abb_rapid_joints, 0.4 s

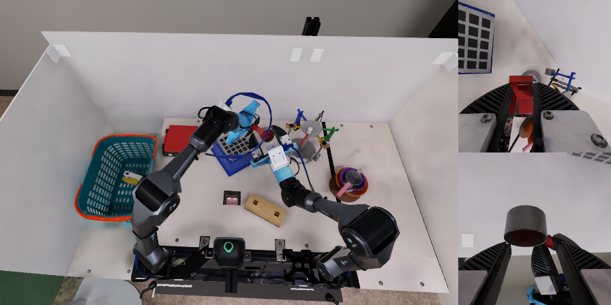R joints 35 91 -35 17 -55 -25, 401 -69 384, 93 37 5, -35 90 -24, 63. L joints -36 109 -109 -4 54 -80, 427 -29 389, 51 -42 -75, 54 -53 66, 20. Camera -89 29 1077, 50 3 -86, 4 -100 -1
T_ROB_R: MoveAbsJ [35.0,90.6,-34.8,16.9,-55.3,-24.8], vmax, fine, tool0;
T_ROB_R: g_MoveTo 63.2;
T_ROB_L: MoveAbsJ [-35.8,108.8,-109.3,-3.9,54.4,-80.3], vmax, fine, tool0;
T_ROB_L: g_MoveTo 19.7;

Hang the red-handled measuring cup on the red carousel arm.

T_ROB_R: MoveAbsJ [34.6,90.7,-34.5,18.6,-54.3,-26.4], vmax, fine, tool0;
T_ROB_R: g_MoveTo 64.0;
T_ROB_L: MoveAbsJ [-35.7,107.4,-108.8,-4.4,54.4,-79.7], vmax, fine, tool0;
T_ROB_L: g_MoveTo 0.0;
